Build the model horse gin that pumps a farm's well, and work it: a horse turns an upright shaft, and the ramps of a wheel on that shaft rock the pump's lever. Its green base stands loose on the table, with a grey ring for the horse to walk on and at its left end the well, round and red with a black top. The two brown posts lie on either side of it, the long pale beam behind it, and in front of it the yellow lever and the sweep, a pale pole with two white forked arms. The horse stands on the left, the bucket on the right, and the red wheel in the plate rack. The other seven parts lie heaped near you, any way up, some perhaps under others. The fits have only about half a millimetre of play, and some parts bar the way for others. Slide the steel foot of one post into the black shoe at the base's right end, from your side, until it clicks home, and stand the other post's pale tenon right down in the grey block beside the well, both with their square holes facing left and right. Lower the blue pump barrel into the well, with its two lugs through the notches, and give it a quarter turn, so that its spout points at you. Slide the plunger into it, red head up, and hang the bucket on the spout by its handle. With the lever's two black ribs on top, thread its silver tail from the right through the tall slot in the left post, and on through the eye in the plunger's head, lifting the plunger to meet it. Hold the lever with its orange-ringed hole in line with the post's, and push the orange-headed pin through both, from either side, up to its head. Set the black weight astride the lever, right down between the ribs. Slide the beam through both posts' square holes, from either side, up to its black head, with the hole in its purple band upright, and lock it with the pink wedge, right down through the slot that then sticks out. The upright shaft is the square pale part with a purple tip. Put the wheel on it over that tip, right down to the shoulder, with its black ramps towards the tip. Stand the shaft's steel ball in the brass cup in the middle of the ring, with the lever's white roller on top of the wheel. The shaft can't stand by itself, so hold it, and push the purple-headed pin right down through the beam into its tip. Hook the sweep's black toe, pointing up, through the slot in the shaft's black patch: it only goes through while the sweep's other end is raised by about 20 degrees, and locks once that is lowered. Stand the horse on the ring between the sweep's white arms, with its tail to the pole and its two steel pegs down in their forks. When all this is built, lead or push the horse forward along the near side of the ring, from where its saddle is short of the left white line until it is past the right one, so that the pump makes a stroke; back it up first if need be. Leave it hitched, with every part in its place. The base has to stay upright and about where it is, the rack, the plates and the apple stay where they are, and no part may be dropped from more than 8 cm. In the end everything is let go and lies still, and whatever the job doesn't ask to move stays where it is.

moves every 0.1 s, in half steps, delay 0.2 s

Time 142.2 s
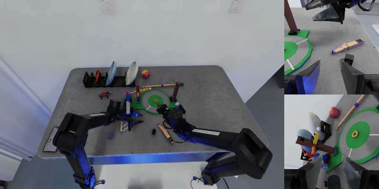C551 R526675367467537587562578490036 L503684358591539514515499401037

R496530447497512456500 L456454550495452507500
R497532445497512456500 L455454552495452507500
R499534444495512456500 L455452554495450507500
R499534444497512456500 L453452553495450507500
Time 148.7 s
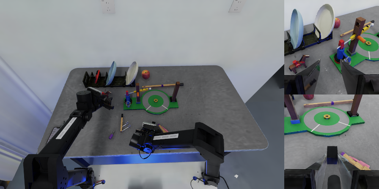C551 R518692349522548585597496477020 L452662379538547580590500456037

R474454565500490494490 L440504495498486499500
R478468543501492496490 L466504494498492499500
R480472542500490496490 L489504494
R479468552498488493490 L502504494
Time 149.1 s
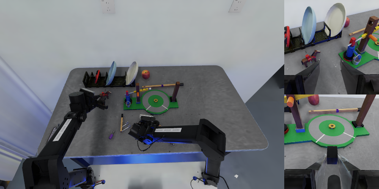C551 R515685359520548586598492482020 L443662378532547582593500464037

R473456567502488494490 L504504495
R478470543501492496490 L503504497
R478474541500492496490 L503504497
R475468550500490496490 L503504497
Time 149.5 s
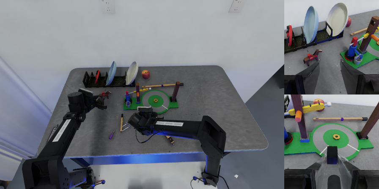C551 R512680368518547586598487487020 L443662378533547582593500463037

R476458566500488494490
R480470544501490496490
R478472541501490496490
R474466552500490496490
